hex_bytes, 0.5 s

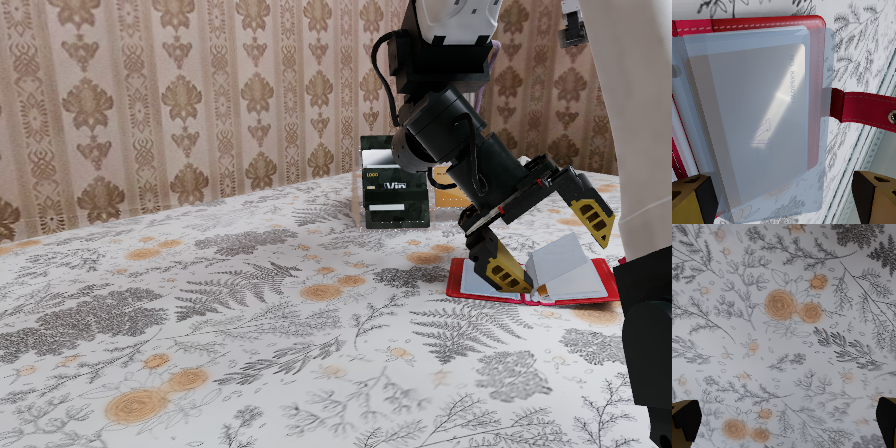R 365 57 723, -17 98 7, 45 1 89, 92. L 211 189 492, 65 73 -20, 70 -68 -22, 71. Camera 228, 0 30 95, 100 0 0

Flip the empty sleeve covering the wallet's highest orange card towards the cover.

80080080080080080007A71199B6C4C7E8188F069A
